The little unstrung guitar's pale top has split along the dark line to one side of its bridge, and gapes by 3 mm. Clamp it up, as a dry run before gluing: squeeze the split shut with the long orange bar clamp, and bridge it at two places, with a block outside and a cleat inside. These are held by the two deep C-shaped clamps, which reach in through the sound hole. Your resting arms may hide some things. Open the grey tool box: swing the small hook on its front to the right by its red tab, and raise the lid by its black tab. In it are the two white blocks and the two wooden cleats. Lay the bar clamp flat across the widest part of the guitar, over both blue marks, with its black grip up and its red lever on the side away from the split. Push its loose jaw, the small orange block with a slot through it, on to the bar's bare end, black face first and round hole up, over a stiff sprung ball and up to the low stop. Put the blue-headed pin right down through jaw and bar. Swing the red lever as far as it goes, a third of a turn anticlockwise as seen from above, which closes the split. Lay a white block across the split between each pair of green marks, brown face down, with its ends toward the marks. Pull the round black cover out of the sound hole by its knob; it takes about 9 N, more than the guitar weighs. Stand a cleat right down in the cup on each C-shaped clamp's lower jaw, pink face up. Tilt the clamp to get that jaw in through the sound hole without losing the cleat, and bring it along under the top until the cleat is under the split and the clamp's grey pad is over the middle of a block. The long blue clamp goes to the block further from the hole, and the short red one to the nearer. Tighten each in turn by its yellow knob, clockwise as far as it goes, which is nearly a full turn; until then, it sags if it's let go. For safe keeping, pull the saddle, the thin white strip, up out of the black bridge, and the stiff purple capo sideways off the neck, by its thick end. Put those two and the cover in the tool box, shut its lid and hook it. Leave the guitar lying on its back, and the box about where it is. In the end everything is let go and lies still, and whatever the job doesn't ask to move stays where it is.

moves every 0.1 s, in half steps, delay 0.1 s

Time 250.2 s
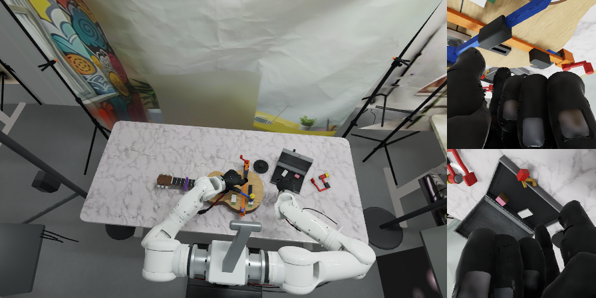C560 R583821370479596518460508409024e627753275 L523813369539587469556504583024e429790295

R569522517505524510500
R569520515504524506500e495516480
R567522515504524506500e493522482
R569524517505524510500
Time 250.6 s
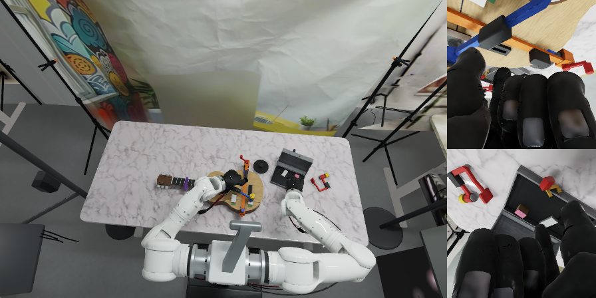C560 R596825373476594524445508417024e626755272 L523813369539587469556504583024e429790295

R567520515505524508500
R567520515505524508500
R567522515505524510500
R569520515505522508500
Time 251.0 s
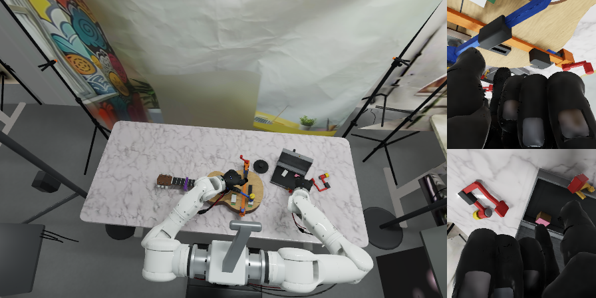C560 R608830377474591532432506427024e625758271 L523813369539587469556504583024e429790295

R567522515505522508500e484530495
R569524515505526508500e480536497
R567522513505524508500
R567520513505524508500
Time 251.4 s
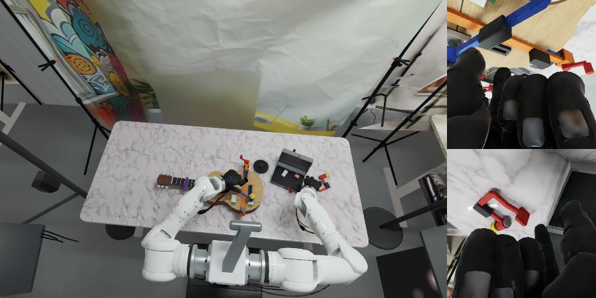C560 R621834380474588539421503439024e622764271 L523813369539587469556504583024e429790295

R567522513505524510500
R563520514505522508500
R543510509502514504500
R532508506502510504500
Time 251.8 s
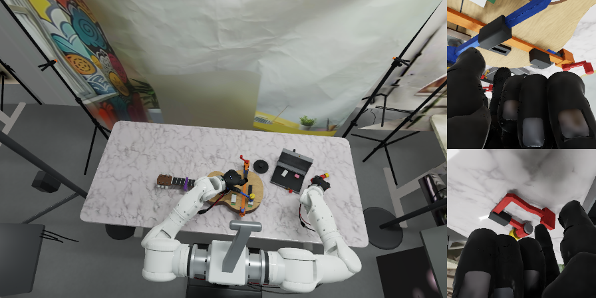C560 R633838383475586545412500452024e619768273 L523813369539587469556504583024e429790295

R533508508502512504500
R534508506502512504500
R526506506502510504500
R522506504502508502500
